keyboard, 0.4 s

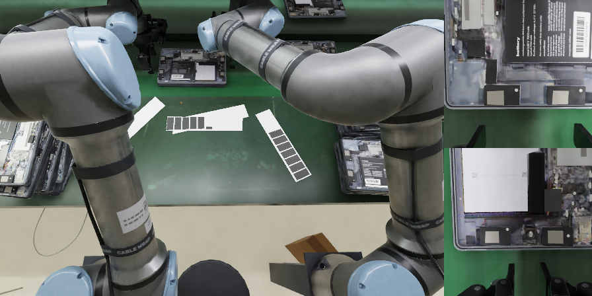R 49 723 679, -7 100 -1, 0 1 100, 29. L -252 735 678, 8 100 0, 1 0 -100, 88. Camera 761, 1 91 41, 100 -1 0

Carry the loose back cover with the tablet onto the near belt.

R> d1 r22 z53 L> a1 r22 x1
